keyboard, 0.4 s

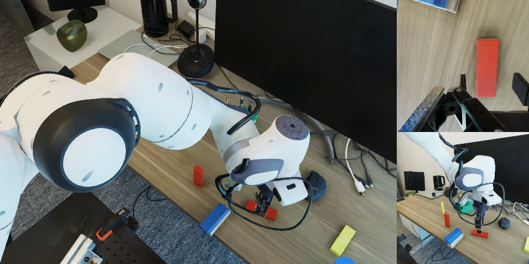R 184 834 411, 0 100 0, 40 0 92, 61. Camera 887, 0 78 63, 100 0 0

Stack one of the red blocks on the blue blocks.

> x1
